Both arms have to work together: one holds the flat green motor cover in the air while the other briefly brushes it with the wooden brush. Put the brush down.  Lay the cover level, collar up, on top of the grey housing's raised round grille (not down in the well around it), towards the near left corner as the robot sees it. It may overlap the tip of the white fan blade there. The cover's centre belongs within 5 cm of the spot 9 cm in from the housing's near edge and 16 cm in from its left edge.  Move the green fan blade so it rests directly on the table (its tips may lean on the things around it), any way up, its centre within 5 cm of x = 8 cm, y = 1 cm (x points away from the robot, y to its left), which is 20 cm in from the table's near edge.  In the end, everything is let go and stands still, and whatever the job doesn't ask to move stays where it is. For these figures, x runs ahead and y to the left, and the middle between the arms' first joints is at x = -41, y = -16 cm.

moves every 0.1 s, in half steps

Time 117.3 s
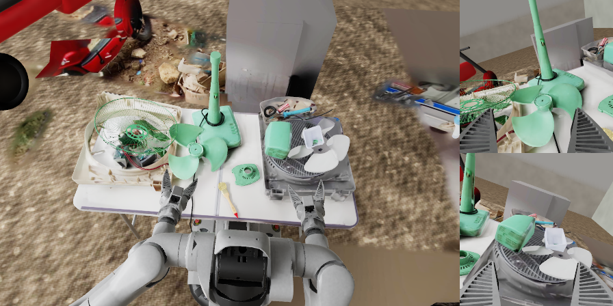C557 R582762384507534594595468505119e548730222 L453763392506534594594529483119e391705253

R492504501498498500500 L508504503498504500500
R482510499 L517508509496506500500
R460520499494492502492 L537516520492514503500
R448530497490488505492 L554518529490520503500
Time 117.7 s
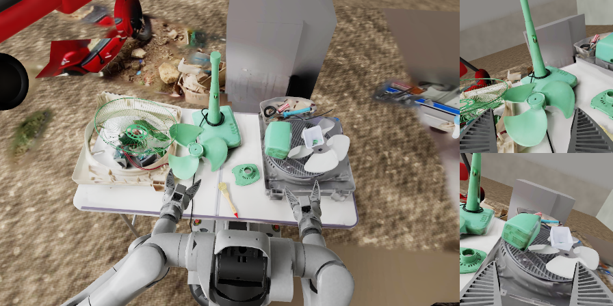C557 R577766384503537593595470509113e549730222 L458766394512539591593528475119e390707258

R440534498490488505488 L562518534490524503492e484542561
R438532500490488505492 L563518538488524503492e483540573
R448530499492490505500 L546514535490518505500
R448530499492490505492 L547510537494520504500
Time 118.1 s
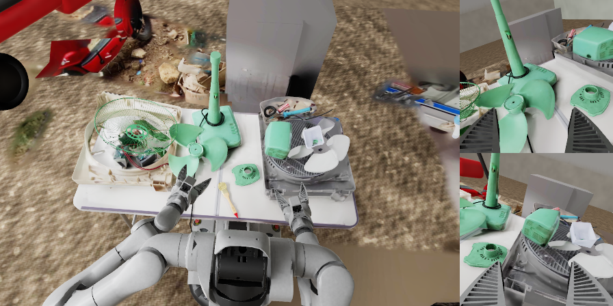C557 R565772383495543590595474518101e552732222 L471771399526547584587526459110e386714272

R442534498490488503492 L555518536490522505500
R448530499490488503500 L548516531490520505500
R448530499492488505492e501520514 L547510537494520504492
R442532500490488505492e497522516 L555520536490522503492
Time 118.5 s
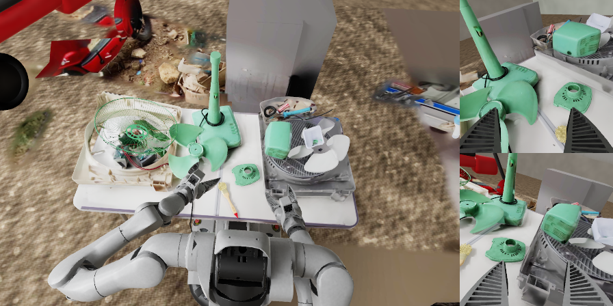C557 R554778383486548586594478527088e554735224 L482776404537554575580522444104e384714289

R450528499492490503500 L545512537492518505500e494472599
R450528501492490503492 L543506541494518504500e500470598
R440534498490488505492 L551510543492522505500
R450528499492490505500 L543498547496518504500
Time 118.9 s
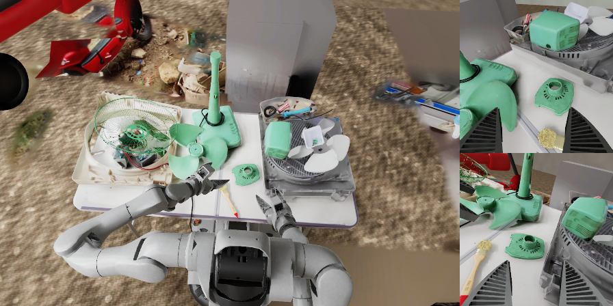C557 R543784382478553582592483535078e555740228 L493783407547562563570518431102e385711309

R450528499492490503492 L540488558498518502492e519528573
R442534500490488503492 L552500553494520502492e527552574
R450530501492490505500e494526526 L545496551496516502500
R450528501492490505492e490524527 L546490555496518500500
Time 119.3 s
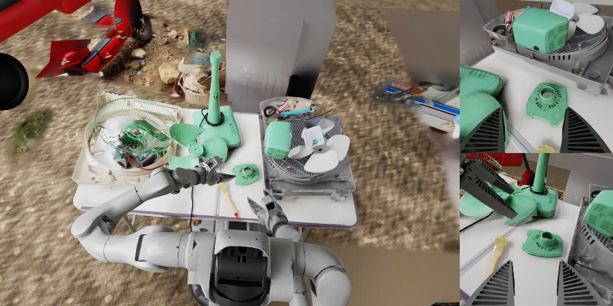C557 R532790382471557577589488543067e556745232 L503786414554567552559514421093e389717324

R440532500490488505492 L553506547492522501500
R450528501492490503500 L545502545494516502500
R450528501492490503492 L543508539494516502492
R446530500490490505492 L542522531490520501492
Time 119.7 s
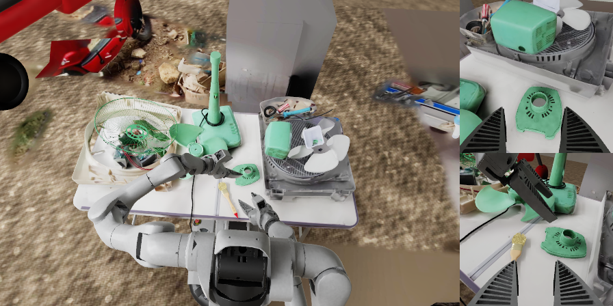C557 R521797381464561570586493550055e555750238 L513792419559571538547508412086e396720337

R452526501492490503500 L534520532492518501500
R476514502496494500500 L520502529498508500500
R480512501498496502492 L515504519498506500496
R474516500496496502492e491506513 L515520509496508500500
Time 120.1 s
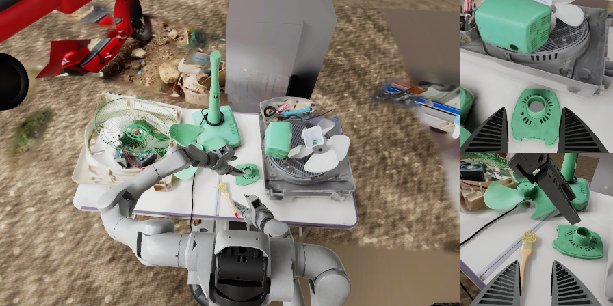C557 R515800381460563567584496554047e555753242 L517796422561573530539504408081e401720345

R472512500496494502500 L515518511496508500500
R478510501496496502500 L511514511498508500500
R484508501 L509510511500506500500
R486506499498496500500 L507508510500504500500
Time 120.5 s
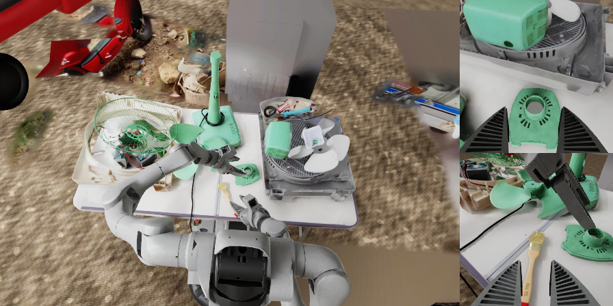C557 R510802381457564564583499556044e554754244 L519799423563574525535502406080e404720348

R490506501 L507506508498504500500
R490506501 L506506506
R490506499498498500500 L505506508500502500500
R492506501 L504508504498504500500
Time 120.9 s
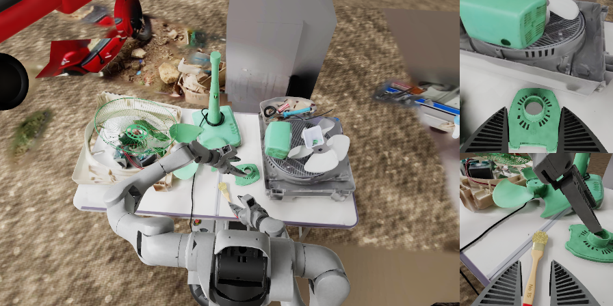C557 R509803381456564563582499557044e554755245 L520801423563574522533501405080e405720350

R492506501498498502500e488500505 L504506506
R494504500 L502502506
hold
hold
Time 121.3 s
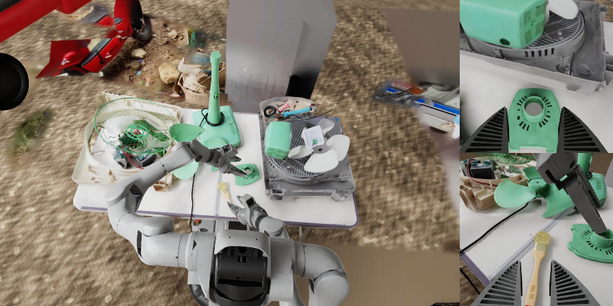C557 R508804381455564562581500558044e553755246 L521802423563574521532500405080e406720351

hold
R498508502 L504508504
R496516506 L508516505
R491532513 L519530509
R489540519 L525538510
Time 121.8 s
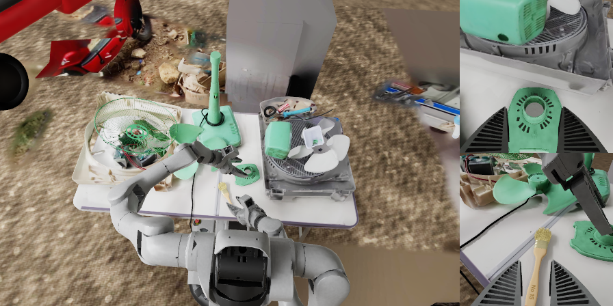C557 R507809382455565562581500558044e551755247 L523806424563575521532500405080e408722352

R491528517 L521530509
R493522514502500500493 L516524507
R493522514502500500493 L512524505
R493520512 L512522505
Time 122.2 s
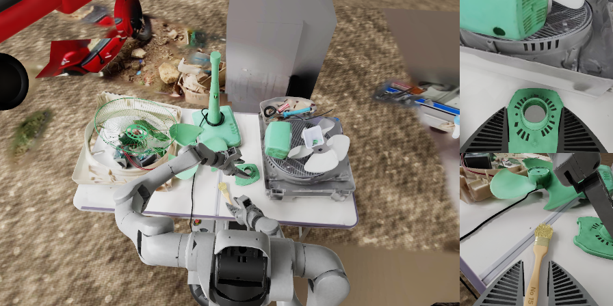C557 R505814384455565562581500558037e550756248 L526811426563574521532500405080e412724353

R495514512 L510518503
R497508510 L508512503
R499506508 L506510502
R499506508 L504510502
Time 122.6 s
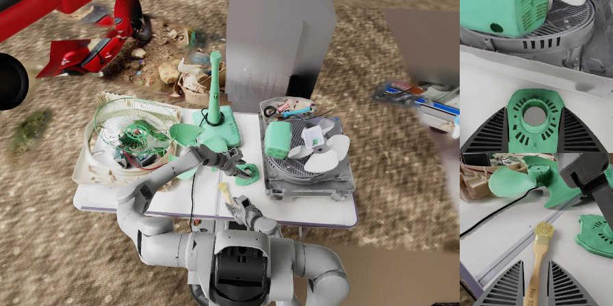C557 R504817385455565562581500558037e549756249 L528813426563574521532500405080e413726354

R499506508 L504510502
R499506508 L504510504
R499504508 L504508502
R499504508 L504508502
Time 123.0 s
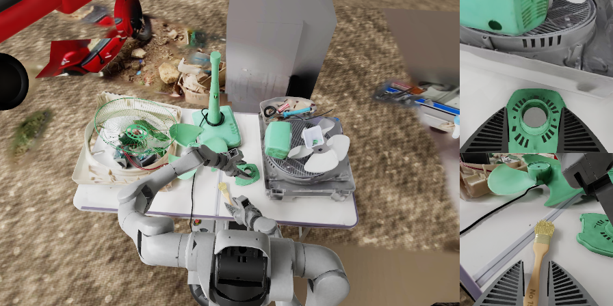C557 R504818386455565562581500559037e549756250 L528815426563574521532500405080e414726354

R499504508 L504508502
R498500506500502500462 L502506502500500500460
R500498504500502500462 L500504502500500500460
R500498502500500500482 L500502500500500500460
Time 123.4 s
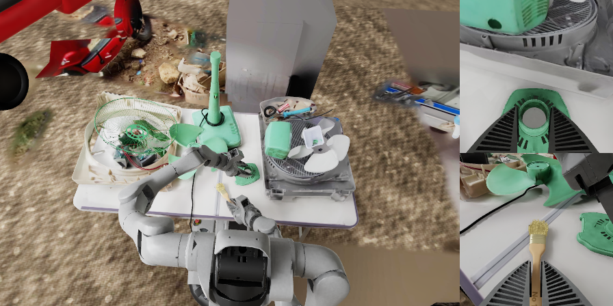C557 R504819387456564562581500558015e549757250 L529816427563574521532500405048e415727355

R500498502500500500486 L500502500500500500460
R500500502500500500486 L500502500500500500460
R500500502500500500486 L500502500500500500460
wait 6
R502492498 L498498498
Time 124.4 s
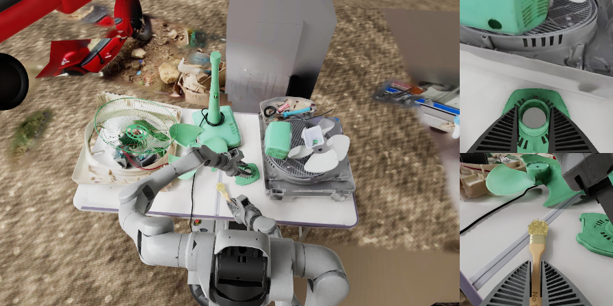C557 R504819387456565562581500558015e549757250 L529816427564574521532500405048e415727355

R506484496 L496494498
R516466493500494500490 L490484497
R527454490500490498490 L486474497
R546446497500484496490 L486470495
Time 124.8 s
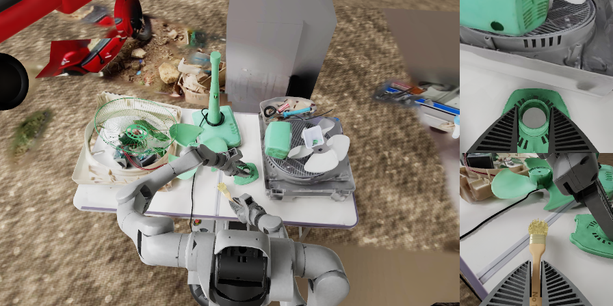C557 R508812385452565559578501562015e554759252 L527813426563574522532501405048e413725354

R552446497498478496490 L486470493500502500490
R544456501500482496490 L490474495
R542456501502480496490 L492474495500502500490
R550452497500476496490 L491474491500504498490
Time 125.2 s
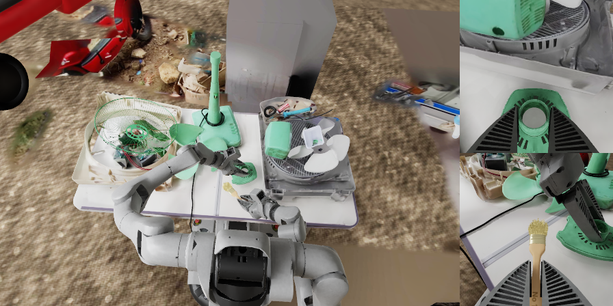C557 R517804384445567550568501573015e568764261 L524810425563575520530501405048e410723353

R548456501500478494490 L491476491
R546456501500476494490 L491476491500502498490
R552452499500474496490e607496573 L491476489500504500490
R548458501500478496490e602488563 L491480489
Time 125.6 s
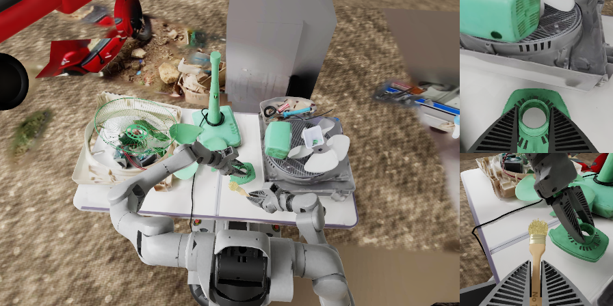C557 R527794383439569539555501584015e586765275 L522806422564575519528501404048e408721352

R552462503497478490490 L491478491500504500490
R554458504495476490490 L489476487
R547464511499480492490 L491478491
R548468525497484484490 L491478489500504498490
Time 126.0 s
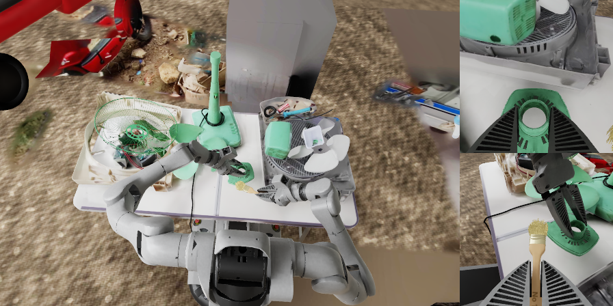C557 R535787383438573528542501591015e604759289 L520803420564575518526501403048e405719351

R548464533493484478490e604422611 L489478485
R544470535497492482490 L493478490
R545470549499496478490 L493480488500504500490
R533474544492494476490 L491480487
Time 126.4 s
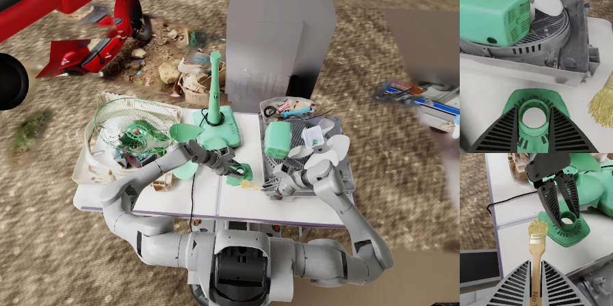C557 R542784388446582517534502594015e617747307 L518800418564575516523501403048e403717349

R540464556499498478490 L491480491
R530468556501498480490 L491480491500504498490
R517478543497498482490e517430581 L491480489
R515472545499500484490 L491480493
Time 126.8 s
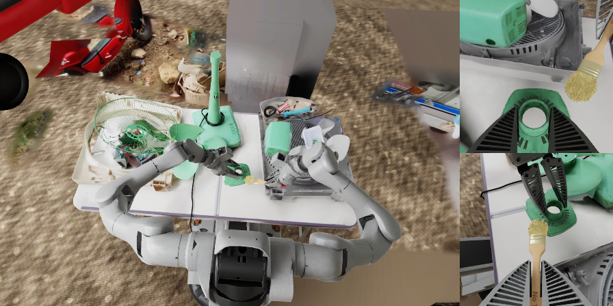C557 R546781395457590512532502595015e622734324 L516798416565575515522501402048e401715348

R515474541503500490490 L498484494
R502484530501500492490 L497488492500502500490
R493500516499498492490e498468534 L499488492
R491494519e500466530 L498486494
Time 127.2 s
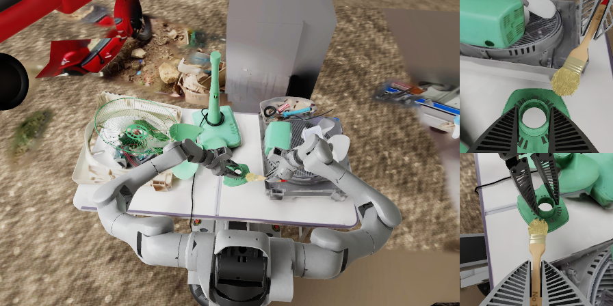C557 R546780399462592511531501595015e621727332 L515797415565575515521501402048e400714347

R499492522502500496490 L498486496500502498490
R499498514500500494490 L498490496
R493498512 L500490500
R491500509 L500492500
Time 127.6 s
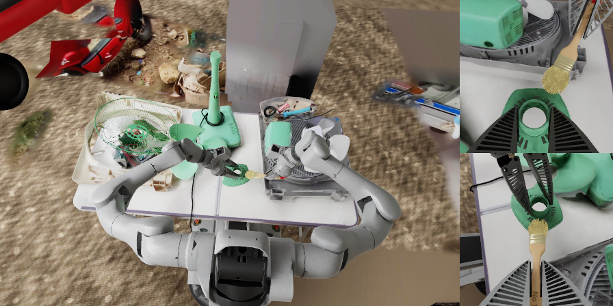C557 R545779401465593511532501595015e621724336 L514796414565575514520501402048e399713346

R492504505500500498490e505470516 L502490500
R496504504e507470514 L502490500
R505488518 L504492498
R501498508 L504492498
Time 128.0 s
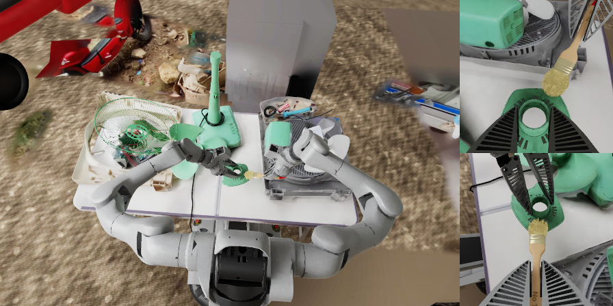C557 R544780401466593511532501595015e622721337 L514796415565575514520501402048e399713346

R500500504 L504492498
L504492498
L504492498
L500496500
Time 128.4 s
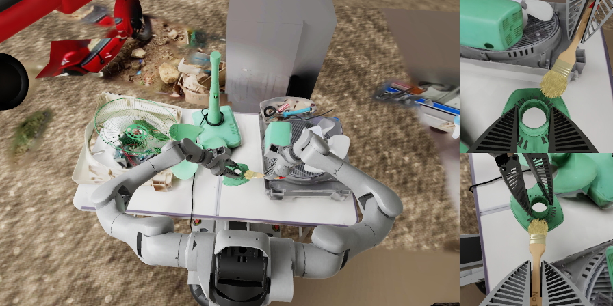C557 R544780401466593511532501595015e622721337 L515795414565574514520501402048e399713346

hold
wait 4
R502506502
R504512504
R505516510
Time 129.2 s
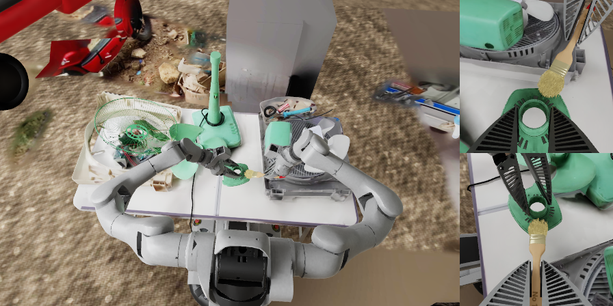C557 R545781403466593511531500595015e622720337 L514795414565574514520501402048e399713346

R503516516e503484508
R500508530e497476518
R503494548
R501494542
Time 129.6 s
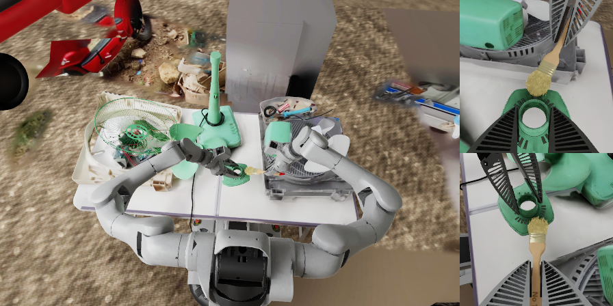C557 R545783409466593511532500595015e621718339 L514795414565574514520501402048e399713346

R498498528
R498500502
R499500484e512484495
R502502464e519486485
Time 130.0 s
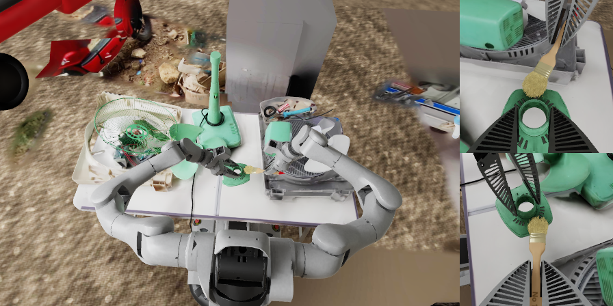C557 R545784409466593511531500595015e621717340 L514795414565574514520501402048e399713346

R505496460
R505502460
R506510464
R505508488
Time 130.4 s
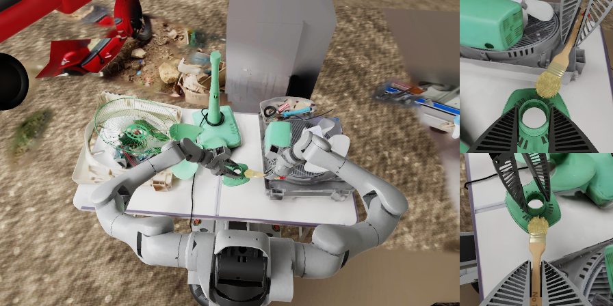C557 R545783403466593512531499595015e624716336 L514795414565574514520501402048e399713346

R502506506
R502504526
R499500540e490480525
R499498538e492480525
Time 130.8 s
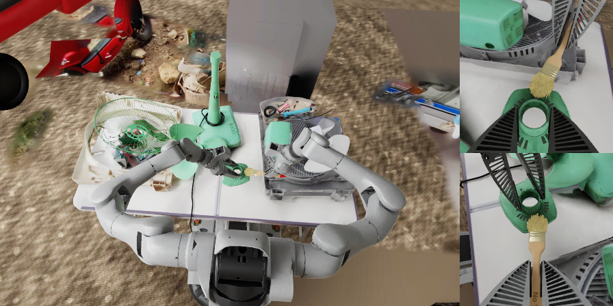C557 R546785408466593510531501595015e623715339 L514795414565574514520501402048e399713346

R498492536
R499496508
R499500482
R502502464
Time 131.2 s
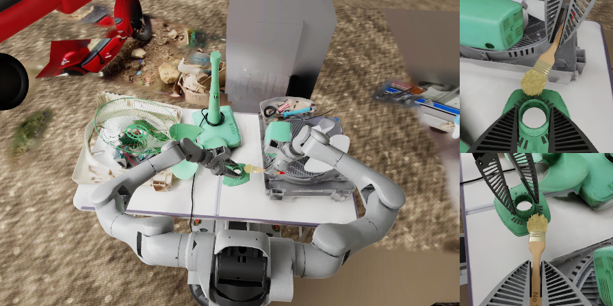C557 R545784409466593512531499595015e623714339 L514795414565574514520501402048e399713346

R505506452
R505508456
R506508464e515490483
R503506488e508484497
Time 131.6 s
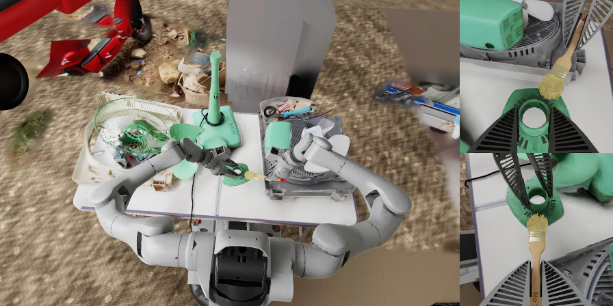C557 R546786402466593511531501595015e625714336 L514795414565574514520501402048e399713346

R503498514
R500496534
R499500542
R498500536
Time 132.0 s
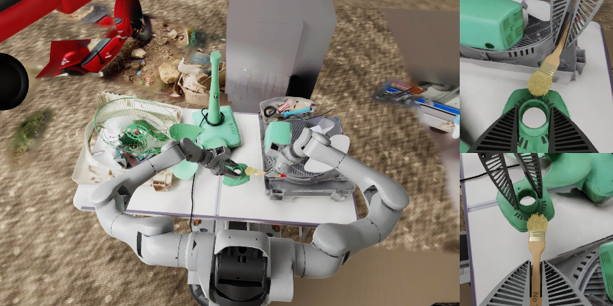C557 R547786409466593511532500595015e624713338 L514795414565574514520501402048e399713346

R498498526
R498500502
R499500484
R500502464e515490483
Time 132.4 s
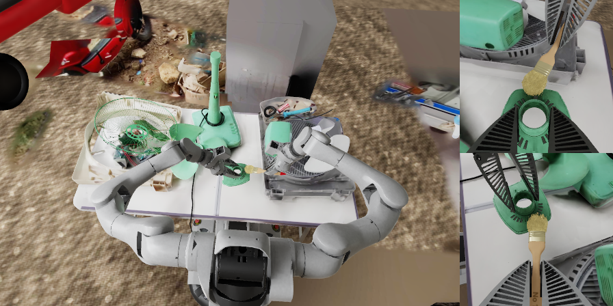C557 R546786409466593512531500595015e624712339 L514795414565574514520501402048e399713346

R503506456e519488479
R506500470
R506502476
R504502476
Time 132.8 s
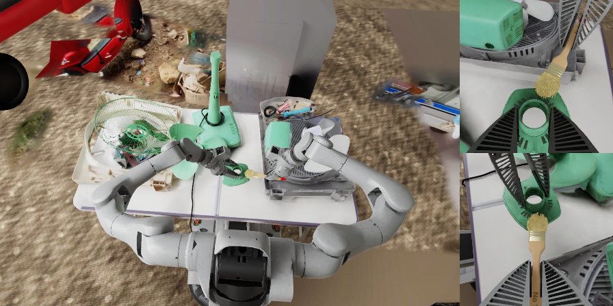C557 R547786403466593512531499595015e627711335 L514795414565574514520501402048e399713346

R503504480
R505494488
R509482491
R511478491e508474497
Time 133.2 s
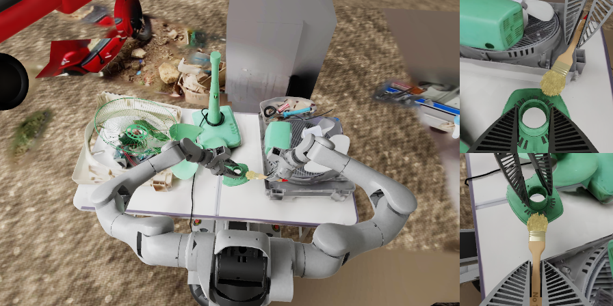C557 R548785401466593511531500595015e628710334 L514795414565574514520501402048e399713346

R510480493e510474497
R506482504
R500492502
R498500494
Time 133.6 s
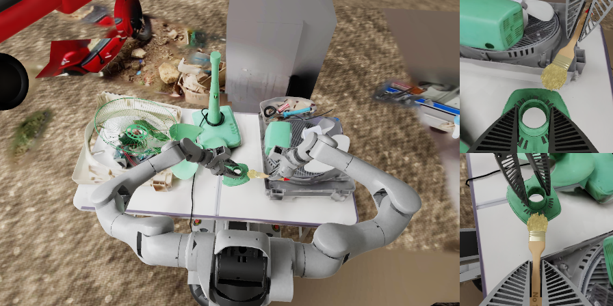C557 R549782401466593512532500595015e629707333 L514795414565574514520501402048e399713346

R498500494
R498500494
R498500496
R498500496
R500500496
R500500496
R498500496
R498500494
R500500494
R500500496
R500500496
R498500496
R498500496
R498500496
R500500496
R500500496
R500500496
R500500496
R500500496
R498500496
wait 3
R497502488 L502498500
R497504478500500502490 L502496500
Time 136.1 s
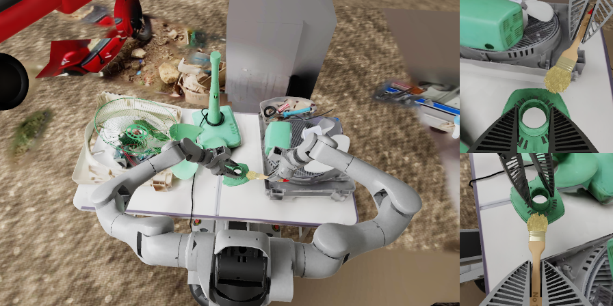C557 R548782399465593511531500595015e630707332 L515794414566574514520501402048e399713346

R497508456503502508490 L502492502
R492512436505502512490 L502490502
R499512454502502506490 L500494500
R499518456502502506490 L500492500
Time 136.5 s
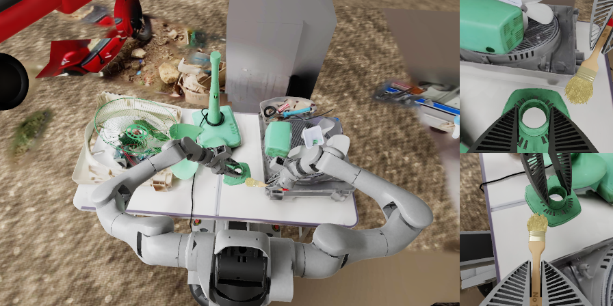C557 R546784390460591514532500595015e634707321 L515793415566574514520501402048e399712347

R490520445505500512490 L502490500
R492522442503500512490 L502490502
R493536454503502512490 L502490500
R485554459501502508490 L502486500
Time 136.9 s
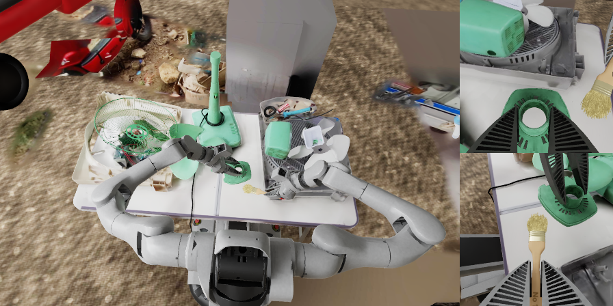C557 R544788382453587517532499595015e638707309 L516790415566574514520501402048e399712347

R491546460501502510490 L502492500
R496536464501500508490e496546436 L500496500
R493566456497502512490e495546426 L508496499
R489596449497502516490e495544420 L516492499
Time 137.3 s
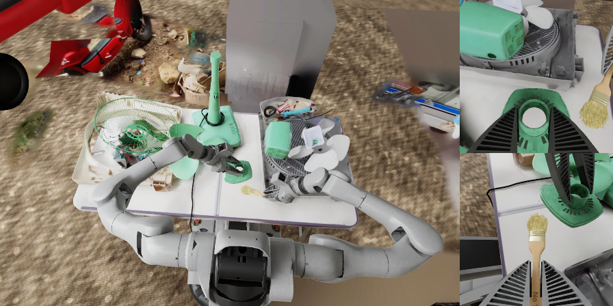C557 R542791382450584521533496594015e637712302 L517789415566574514520501402048e400712348

R485604449497502516490e493544424 L518490499
R487614455497500516490e487556429 L534492498
R488614463497500516490e480568435 L550494497498498500490
R488576473497502512490 L546496493
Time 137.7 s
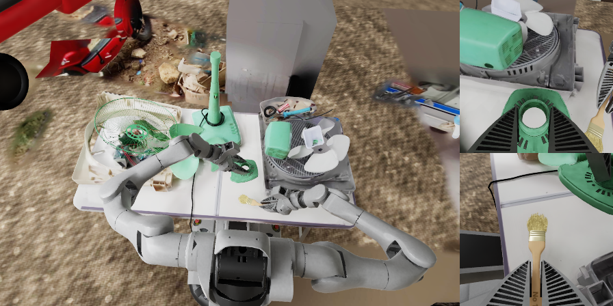C557 R540809377442579521533499594015e635722291 L525787415566574514520501402048e404714352

R491546489499502508490 L552498493498498502490
R498540500500502506490e476552474 L564500494500496502490
R498534502e474556472 L564498492
R496526494 L564500492498498500490
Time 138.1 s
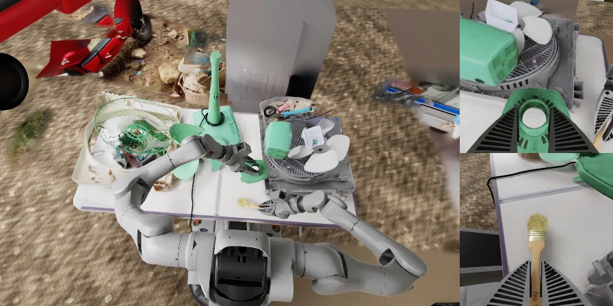C557 R539816376439576522533500594015e631731286 L537786414565574516522501403048e412718357

R500518496 L568500496
R502516498 L564502492498498500490
R502508500e485526487 L564500494498496500490
R502502504e483526485 L568504496
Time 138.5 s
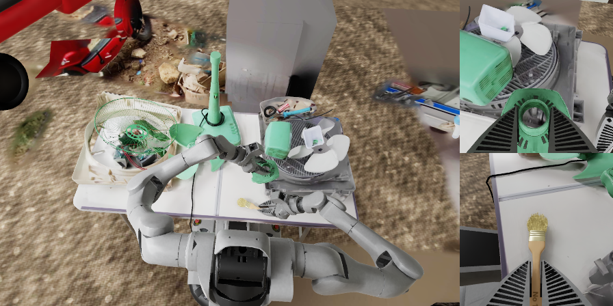C557 R539818376439576522533499594015e629734285 L550785414565574517525501403048e423722363

R500508496 L564502496e552500527
R504508498500500500524 L564504498500498500490e552494527
R506506500500500500524 L569498506502496500490
R504504500500500500520 L564498502
